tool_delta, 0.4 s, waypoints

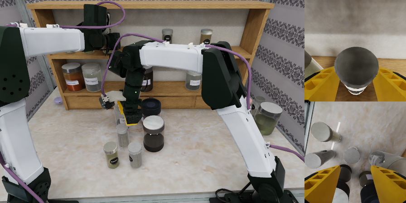R -95 403 490, -25 96 -8, -41 -3 91, 66. L -186 205 742, -5 27 96, 100 0 5, 59. Camera 530, 0 57 82, 100 0 0

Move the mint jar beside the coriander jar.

R500491512506497499499 L492501503500497501501
